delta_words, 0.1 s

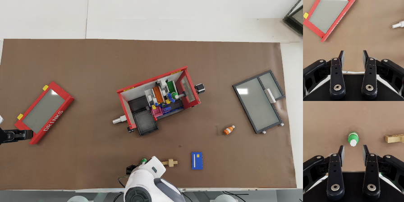R -21 794 -184, 0 100 3, 100 0 -6, 37. L -399 549 -30, -1 100 0, 100 1 6, 41. Camera 890, 2 99 14, 100 -2 0

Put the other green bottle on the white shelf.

R left 2 away 1 tipaway 0 close 1 L right 0
